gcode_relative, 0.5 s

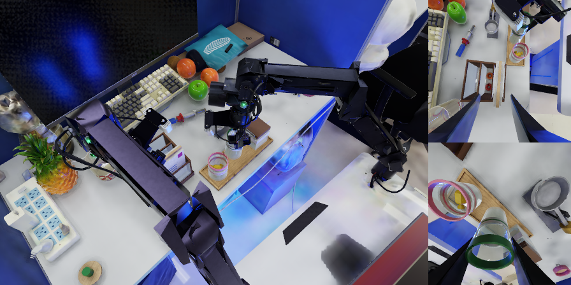R 341 27 106, 3 5 -100, 77 -63 -1, 56. L 388 265 192, 8 -53 -85, -98 -19 2, 51. Camera 18 368 766, 44 -35 -83, -62 -78 0

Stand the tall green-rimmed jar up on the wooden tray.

T1 G91 G1 X-0.1 Y0.1 Z-4.9 A-0.3 B0.3 C0.1 S15.0
T2 G91 G1 X1.2 Y8.0 Z-5.5 A2.0 B-1.1 C-3.4 S50.4
